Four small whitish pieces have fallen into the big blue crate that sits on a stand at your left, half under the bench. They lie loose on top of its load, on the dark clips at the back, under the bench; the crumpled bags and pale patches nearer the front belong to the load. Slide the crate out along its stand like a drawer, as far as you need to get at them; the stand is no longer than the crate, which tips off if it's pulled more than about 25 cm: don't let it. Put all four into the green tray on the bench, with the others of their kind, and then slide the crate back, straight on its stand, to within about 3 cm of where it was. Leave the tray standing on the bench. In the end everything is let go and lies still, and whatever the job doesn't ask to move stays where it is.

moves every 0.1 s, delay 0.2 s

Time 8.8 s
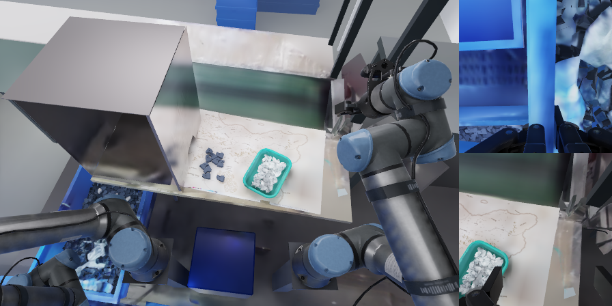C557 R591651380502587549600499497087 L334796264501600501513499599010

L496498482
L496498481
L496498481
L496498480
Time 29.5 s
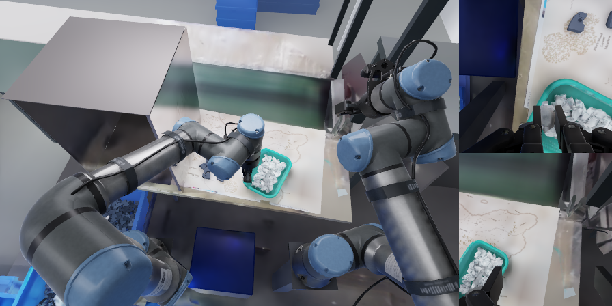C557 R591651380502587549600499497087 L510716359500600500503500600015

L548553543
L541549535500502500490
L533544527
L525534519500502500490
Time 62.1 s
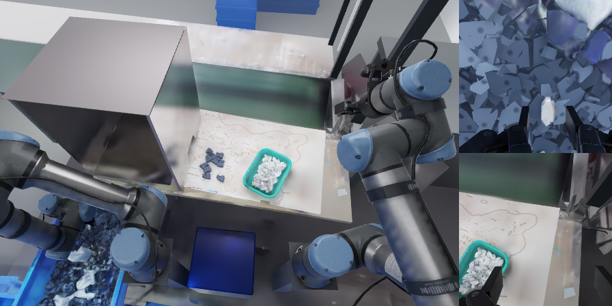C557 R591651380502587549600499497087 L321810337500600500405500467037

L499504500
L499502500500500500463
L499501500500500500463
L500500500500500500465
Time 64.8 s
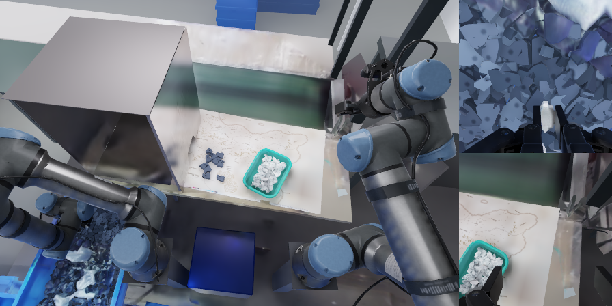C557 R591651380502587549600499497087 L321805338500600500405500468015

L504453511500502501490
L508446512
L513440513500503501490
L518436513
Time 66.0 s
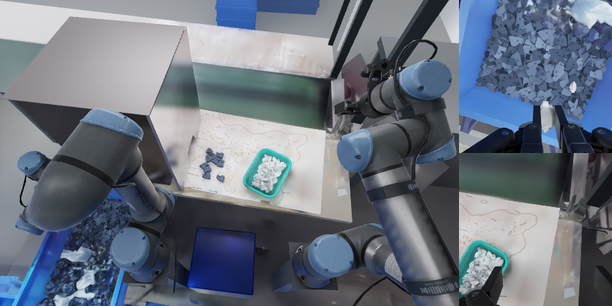C557 R591651380502587549600499497087 L342747348500600500403500476015

L562461492500503500490
L561468490
L559474488500503500490
L556480487
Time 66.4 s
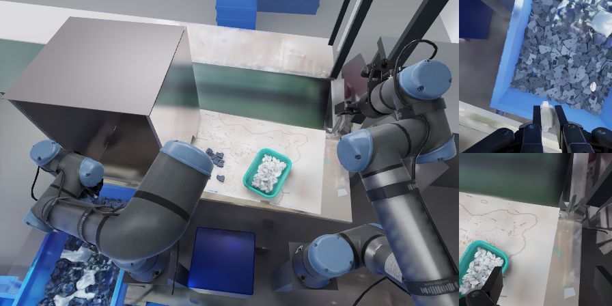C557 R591651380502587549600499497087 L364730346500600500402500479015

L551486486500502501490
L545491487500502500490
L538494488
L530496490
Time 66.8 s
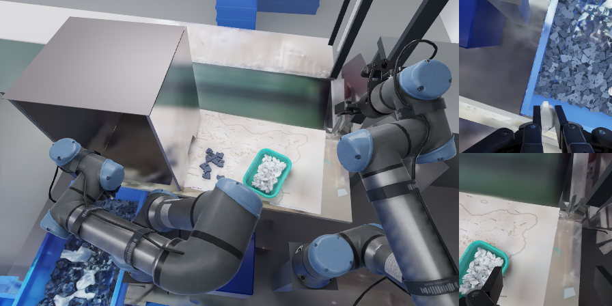C557 R591651380502587549600499497087 L387721341500600500402500482015

L522498492500501500490
L514500496
L507501498
L502501499
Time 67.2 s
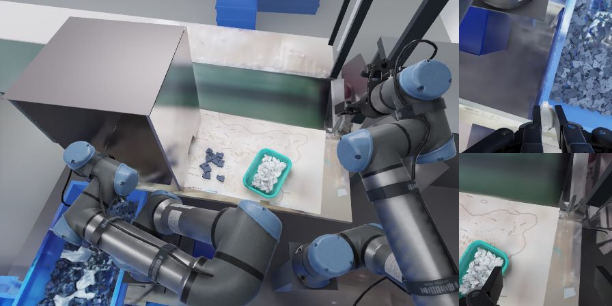C557 R591651380502587549600499497087 L397720338500600500401500484015

hold
hold
hold
L502500501
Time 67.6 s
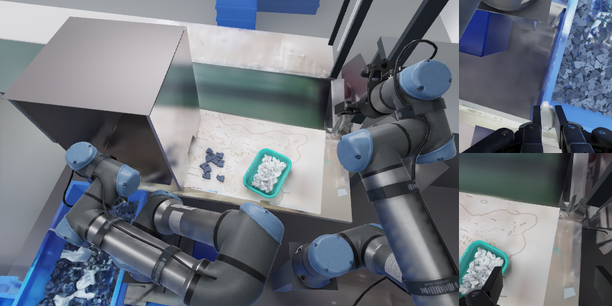C557 R591651380502587549600499497087 L398720337500600500401500484015

L506500503500503500490
L513500505500507500490
L519500507500512500490
L526500508500516500490
L532500508500519500490
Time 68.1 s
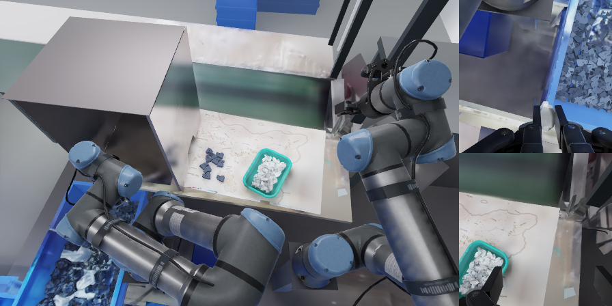C557 R591651380502587549600499497087 L401720339500600500401500489015

L538500508500522500490
L543500505500524500490
L547500502500526500490
L550500498500528500490
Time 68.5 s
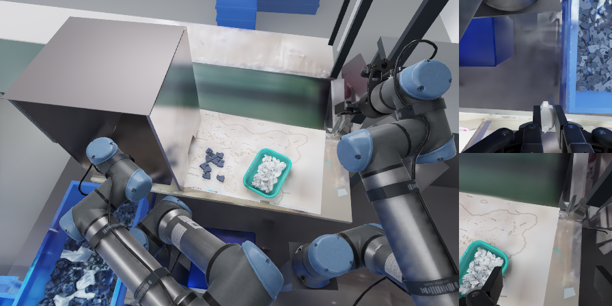C557 R591651380502587549600499497087 L412720341500600500401500514015

L552501493500529500490
L553501488500530500490
L552500483500531500490
L551500478500531500490
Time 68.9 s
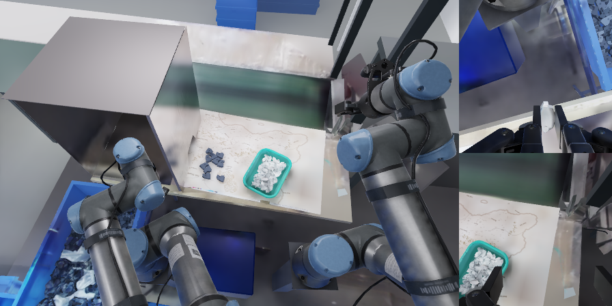C557 R591651380502587549600499497087 L431720340500600500412500547015

L548500473500531500490
L544500470500530500490
L539500467500529500490
L535500465500528500490
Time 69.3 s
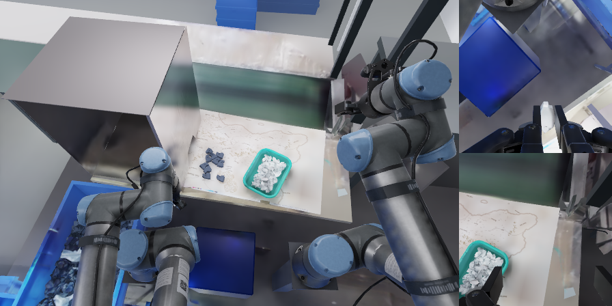C557 R591651380502587549600499497087 L447720333500600500433500574015

L530500465500526500490
L525500466500524500490
L519500469500521500490
L515500472500518500490
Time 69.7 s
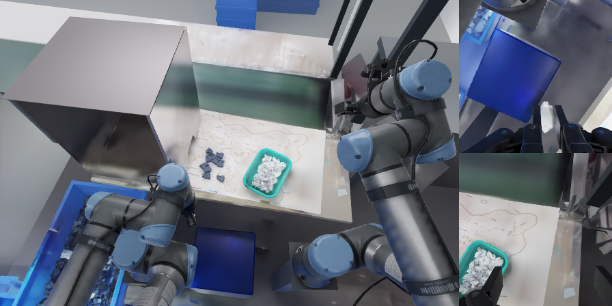C557 R591651380502587549600499497087 L460720321500600500463500593015

L511500477500514500490
L508500482500510500490
L504500489500506500490
L502500495
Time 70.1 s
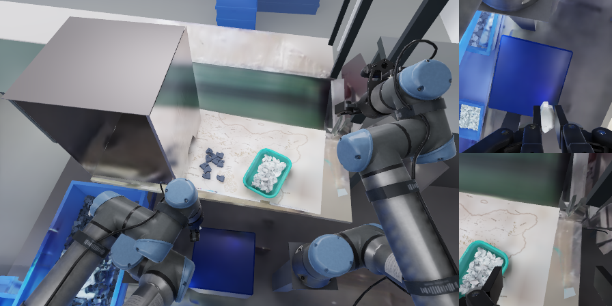C557 R591651380502587549600499497087 L466720311500600500486500599015

hold
hold
hold
hold
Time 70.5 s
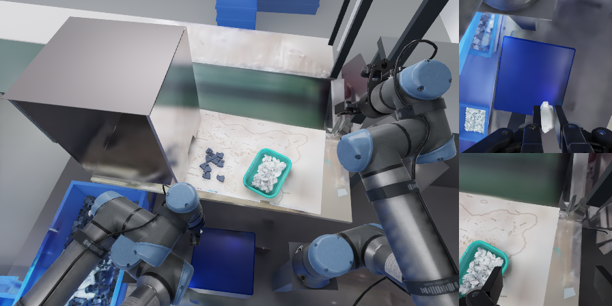C557 R591651380502587549600499497087 L467720308500600500491500600015

L501498502
L505495507
L510490515500501500490
L517486524500502500490
L523483532500503500490
L530483539500503500490
L536485546500503500490
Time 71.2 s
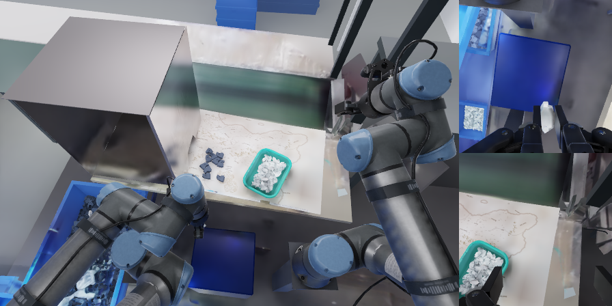C557 R591651380502587549600499497087 L470717312500600500492500600015

L543489553500504500490
L548495558500504500490
L554503561500504500490
L557512562500504500490
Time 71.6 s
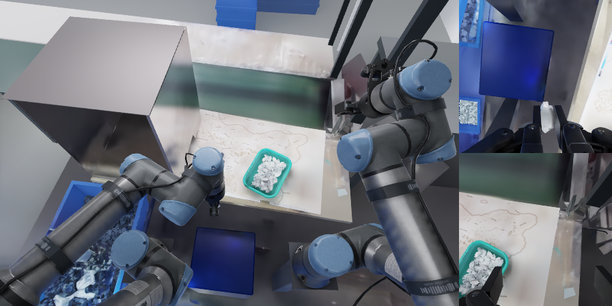C557 R591651380502587549600499497087 L482712328500600500496500600015

L560522562500504499490
L560531560500504500490
L560539556500504500490
L558544551500504500490
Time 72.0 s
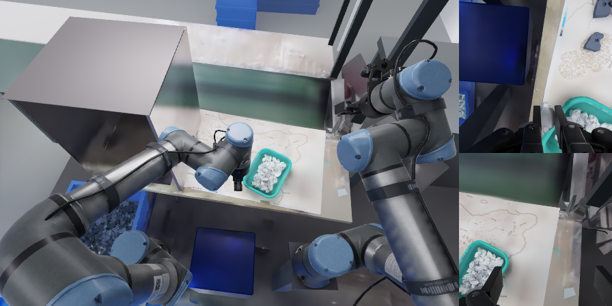C557 R591651380502587549600499497087 L505717353500600500501500600015

L553548544500504500490
L547549537500503500490
L540547530500503500490
L532541524
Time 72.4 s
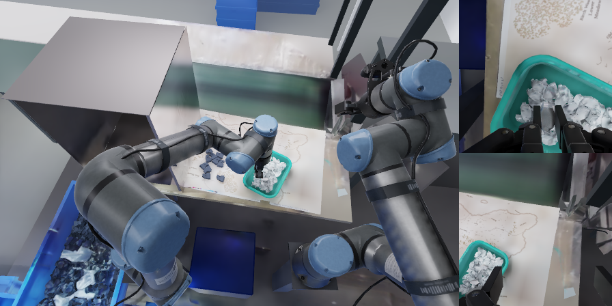C557 R591651380502587549600499497087 L523730370500600500505500600015

L524532516
L515520509500501500490
L507508504
L502502502
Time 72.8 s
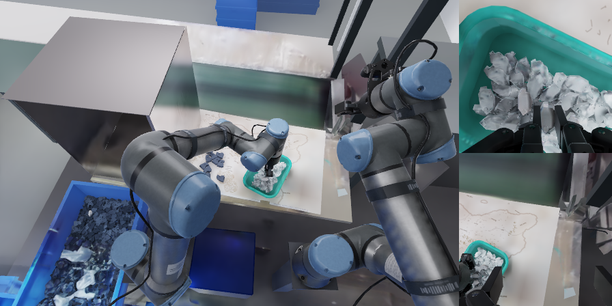C557 R591651380502587549600499497087 L535747379500600500508500600015

L501500501
hold
hold
L500499500500500500522
L500498500500500500522
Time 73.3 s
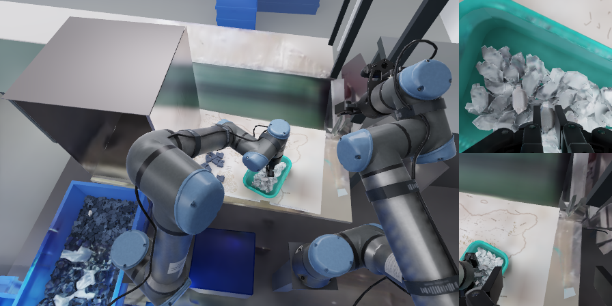C557 R591651380502587549600499497087 L537748380500600500509500600015

L500498500500500500522
L500498500500500500512
L500498500
hold
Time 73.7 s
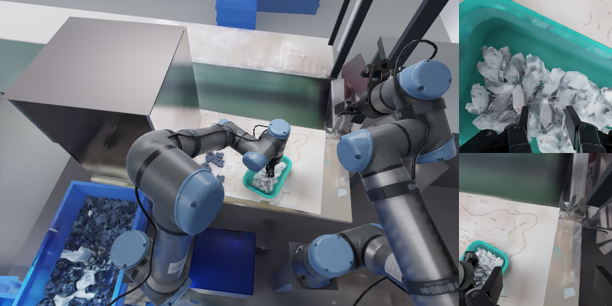C557 R591651380502587549600499497087 L537748380500600500509500600037

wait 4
L498497499
L493489495
L484478489500499500500
L474467482
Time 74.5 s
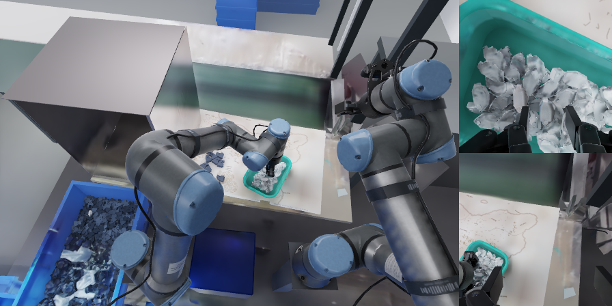C557 R591651380502587549600499497087 L536747379500600500509500600037

L465459476500497500500
L457454469500497500500
L451452461500496500500
L446453454500497500500
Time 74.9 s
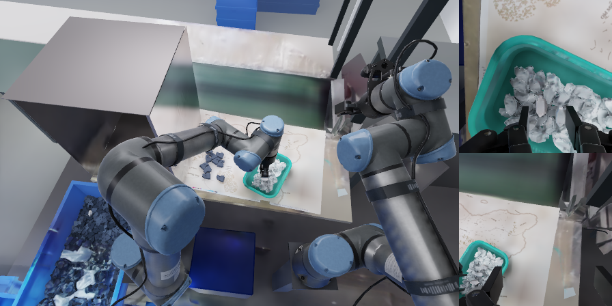C557 R591651380502587549600499497087 L527735373500600500507500600037

L442457448500496500500
L439465444500496500500
L439473440500496500500
L441482438500496500500
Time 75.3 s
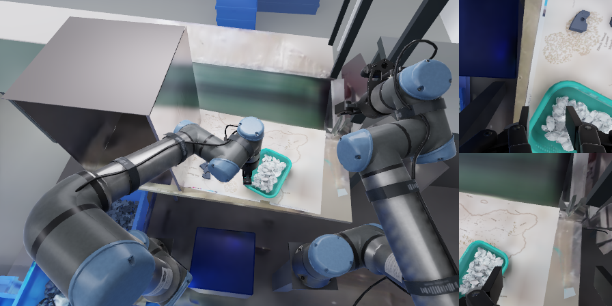C557 R591651380502587549600499497087 L508718356500600500502500600037

L444490438500496500500
L448500440500496500500
L452507443500496500500
L459513448500496500500
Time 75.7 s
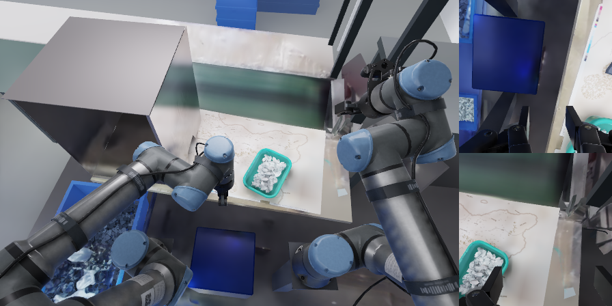C557 R591651380502587549600499497087 L487711334500600500497500600037

L465516455500497500500
L472518462500497500500
L478517470
L484514479
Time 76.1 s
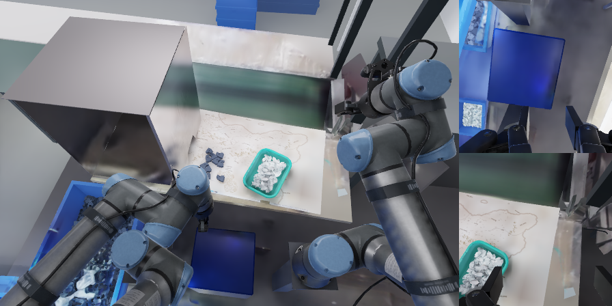C557 R591651380502587549600499497087 L474715317501600500493500600037

L490510488
L495506495
L499503498
hold
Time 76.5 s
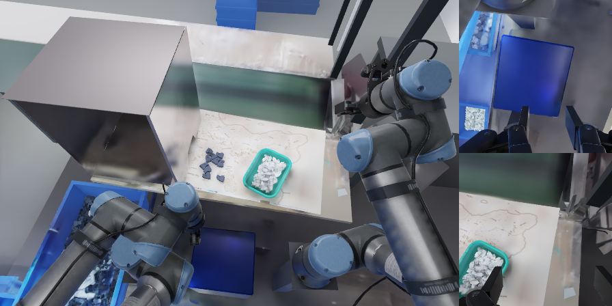C557 R591651380502587549600499497087 L467720308501600501492499600037

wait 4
L499500501500498501500
L498500506500496501500
L495500512500492500500
L492499520500489499500
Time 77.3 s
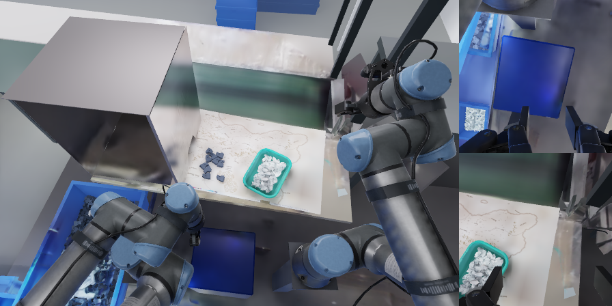C557 R591651380502587549600499497087 L467720308500600500491500600037

L488499525500485499500
L484500529500482500500
L480500532500478500500
L475500534500476500500
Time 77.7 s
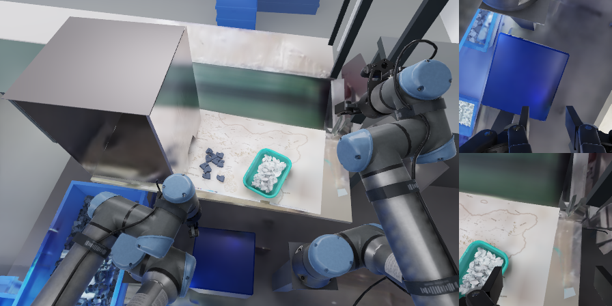C557 R591651380502587549600499497087 L464720314500600500479500598037

L469500535500473500500
L464500535500472500500
L459500533500471500500
L455500530500470500500
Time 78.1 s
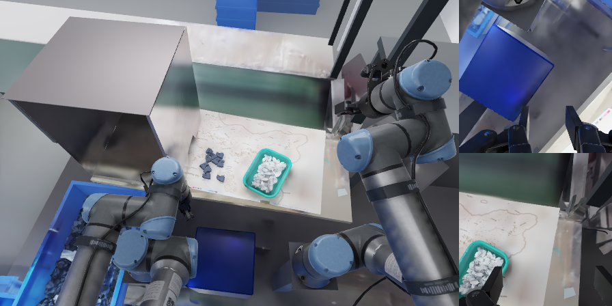C557 R591651380502587549600499497087 L454720328500600500447500585037

L452500526500469500500
L449499521500469500500
L447500516500469500500
L447499511500470500500
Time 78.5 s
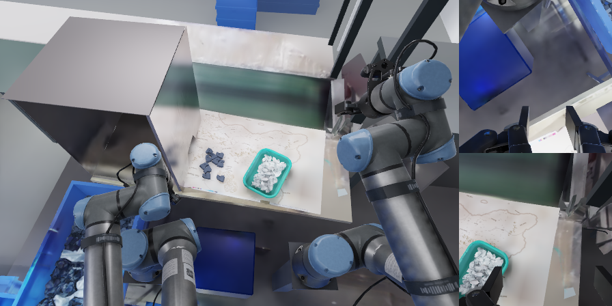C557 R591651380502587549600499497087 L438720338500600500420500559037

L448499506500471500500
L450499502500473500500
L453499498500474500500
L458499495500476500500
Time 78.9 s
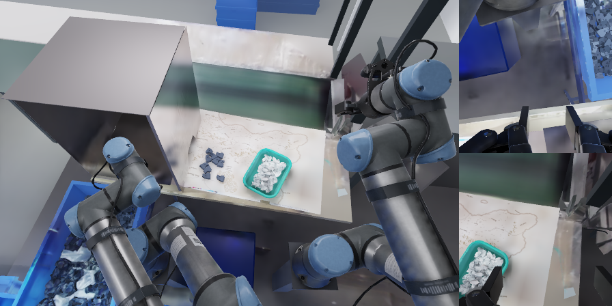C557 R591651380502587549600499497087 L419720342500600500403500526037

L463499492500479500500
L469499491500482500500
L475499492500486500500
L482499493500489501500
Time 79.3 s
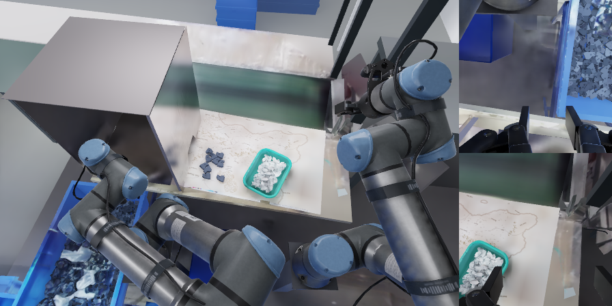C557 R591651380502587549600499497087 L404720340500600500400500497037

L489499496500494501500
L494499498
hold
hold
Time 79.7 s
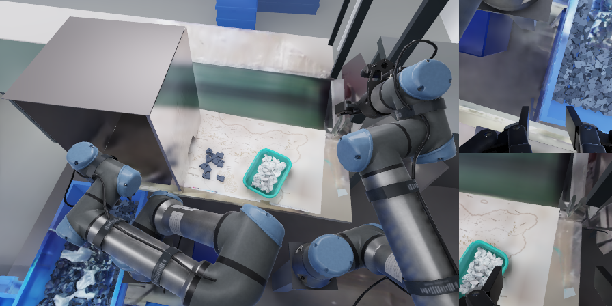C557 R591651380502587549600499497087 L398720338499600500401499484037

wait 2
L498500501
L493499503
L484499507
L474499510
L465501514
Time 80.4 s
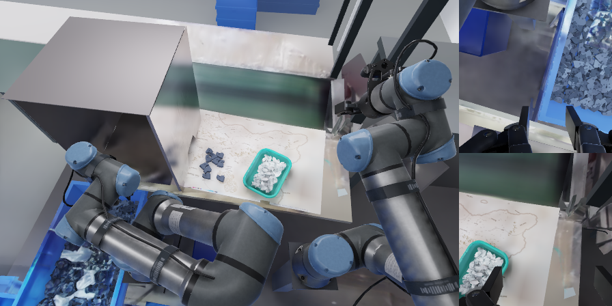C557 R591651380502587549600499497087 L397720338499600500401499484037

L458504516500499500500
L451508519
L445513519
L439520520500499500500
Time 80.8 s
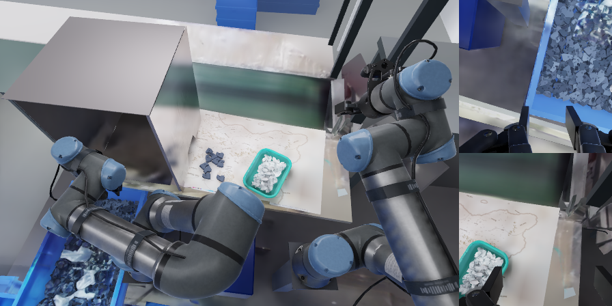C557 R591651380502587549600499497087 L384721343499600500401499484037

L436527520
L434535520
L434543518500499500500
L435551516
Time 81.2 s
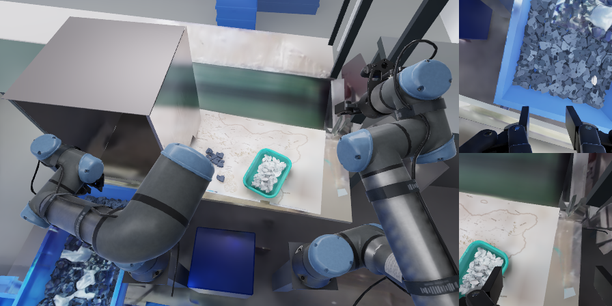C557 R591651380502587549600499497087 L362729350499600500402499483037

L439559514
L444565511500499500500
L450570507
L456572504
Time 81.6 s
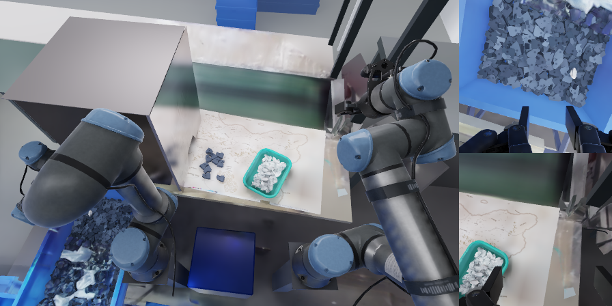C557 R591651380502587549600499497087 L339748356499600500402499482037

L464572502500499499500
L472571500
L479567498
L484562496
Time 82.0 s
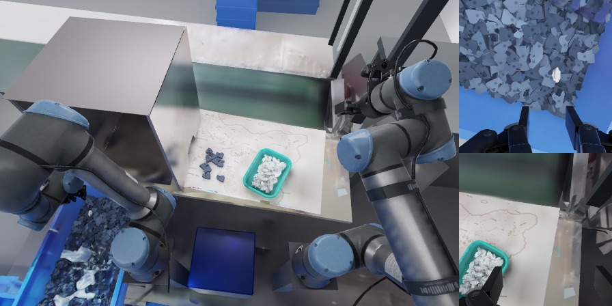C557 R591651380502587549600499497087 L324774357500600499402500480037

L489554496501499500500
L494545496
L497533497
L498520498
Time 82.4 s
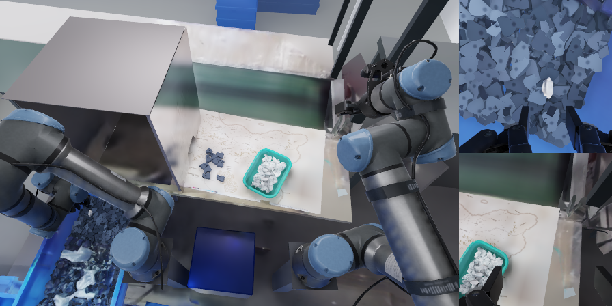C557 R591651380502587549600499497087 L318795356500600500402500479037

L499508500
L499502501
hold
hold
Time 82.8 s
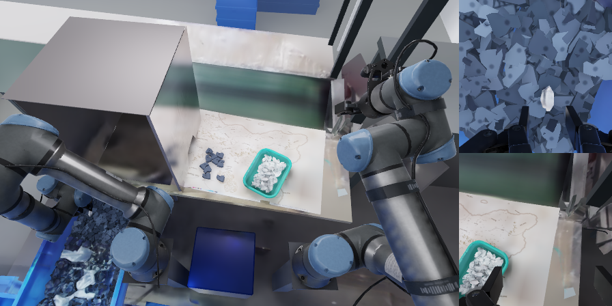C557 R591651380502587549600499497087 L318802355500600500402500479037

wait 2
L500506500500501500500
L500511499500502500500
L499515498
L498514498500502501500
L498513498500502501500
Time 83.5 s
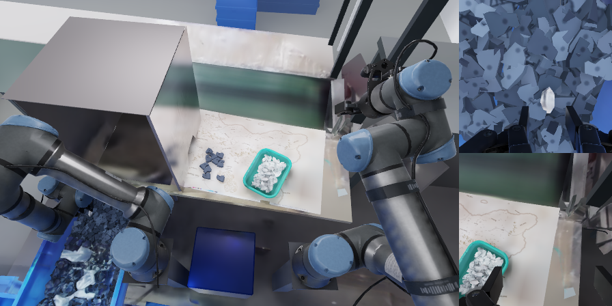C557 R591651380502587549600499497087 L318804355500600500402500480037

L499511498
L499509498499502500500
L499508499
L499507499
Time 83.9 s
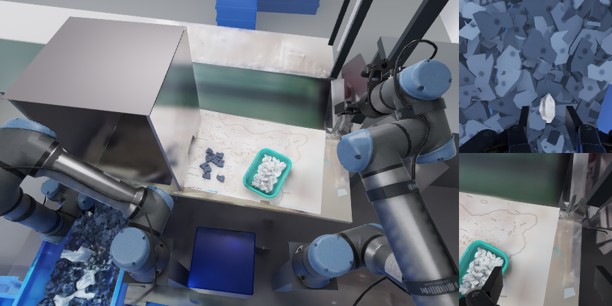C557 R591651380502587549600499497087 L317809354500600500402500483037

L500506500
L500505500
L499503500500500500463
L500501499500500500463
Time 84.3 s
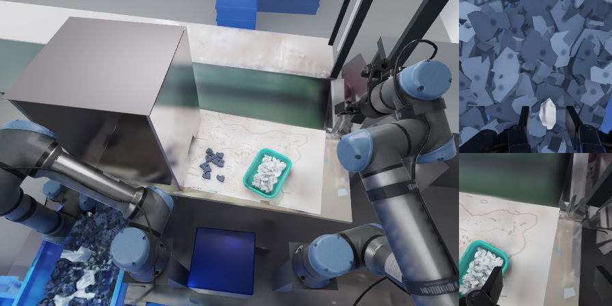C557 R591651380502587549600499497087 L317811354500600500401500483037

L499500499500500500465
L500500499500500500481
L500500500500500500485
L500500500500500500485
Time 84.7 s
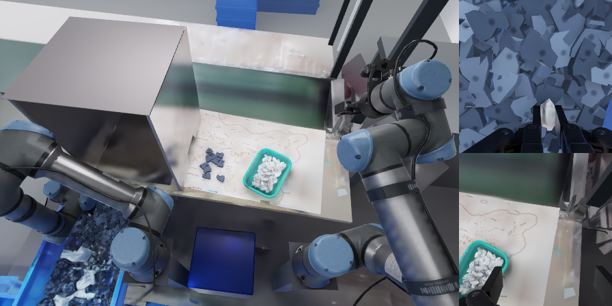C557 R591651380502587549600499497087 L317812354500600500401500483015

L500500500500500500485
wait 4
L500494500
L500488500
L500482500
L499484500
L499490500
L499496500
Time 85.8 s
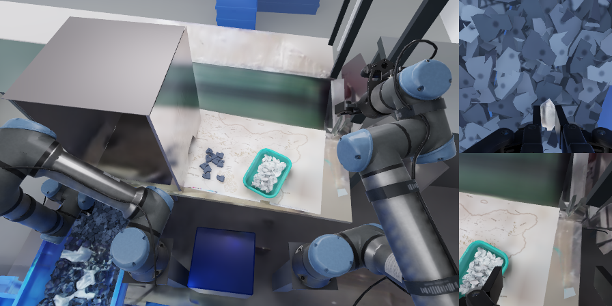C557 R591651380502587549600499497087 L317808354500600500401500483015

hold
hold
L500497500
L500490501
L501479503
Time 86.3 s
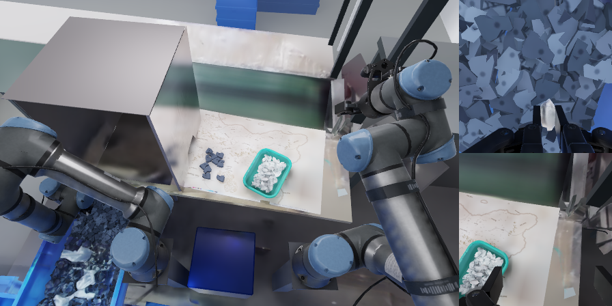C557 R591651380502587549600499497087 L317807354500600500401500483015

L502468504
L504458505
L506449505
L511441506
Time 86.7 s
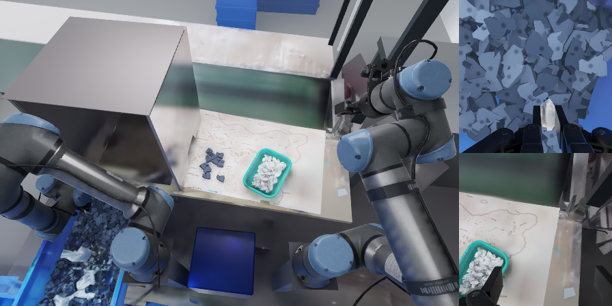C557 R591651380502587549600499497087 L318799355500600500401500484015

L516435505
L522431503
L529429501
L536429499
